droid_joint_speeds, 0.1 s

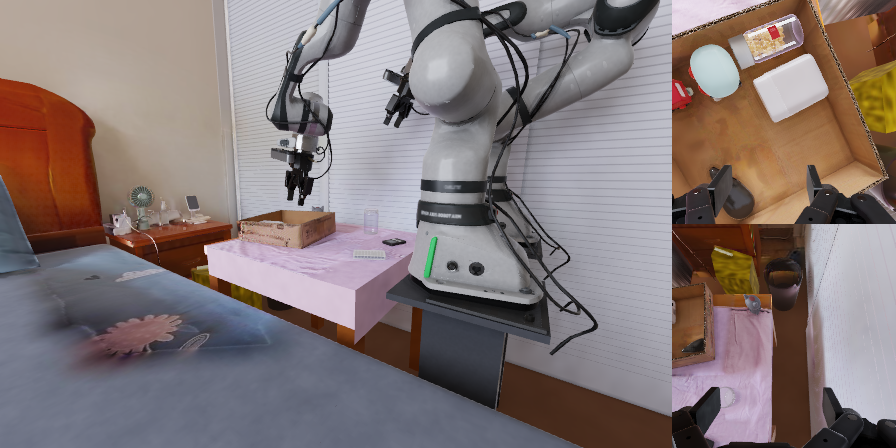R joints -2 -64 -9 -163 -7 128 -5, 350 -276 395, 48 -2 -88, -2 -100 1, 89. L joints -3 17 -15 -127 24 151 -113, 560 40 121, 18 7 -98, 95 -26 16, 68. Camera -120 759 234, 56 -80 -19, -82 -57 0

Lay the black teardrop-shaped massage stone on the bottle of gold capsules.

[0.00, 0.00, 0.00, 0.00, 0.00, 0.00, 0.00, 0.00, 0.00, 0.28, -0.09, 0.59, -0.92, -0.95, -0.64, 0.23]
